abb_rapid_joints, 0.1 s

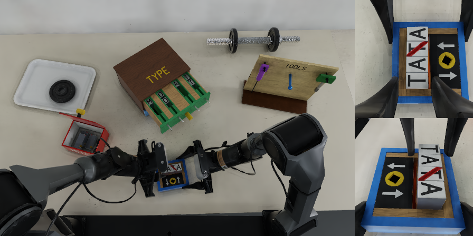R joints 26 116 -28 -78 -56 6, 161 -34 20, -14 81 -57, 99 17 0, 88. L joints -46 93 -30 -72 17 103, 166 41 48, 8 -49 -87, -99 -15 -1, 36. Camera -1 -4 865, 38 -2 -92, -3 -100 1
T_ROB_R: MoveAbsJ [25.5,116.4,-27.7,-78.0,-56.2,5.7], vmax, fine, tool0;
T_ROB_R: g_MoveTo 88.1;
T_ROB_L: MoveAbsJ [-45.9,92.7,-30.2,-71.7,16.7,103.3], vmax, fine, tool0;
T_ROB_L: g_MoveTo 35.5;

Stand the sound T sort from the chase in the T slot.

T_ROB_R: MoveAbsJ [25.5,117.4,-27.7,-77.5,-53.9,4.6], vmax, fine, tool0;
T_ROB_R: g_MoveTo 76.0;
T_ROB_L: MoveAbsJ [-45.7,93.0,-30.3,-72.5,17.3,104.3], vmax, fine, tool0;
T_ROB_L: g_MoveTo 36.6;
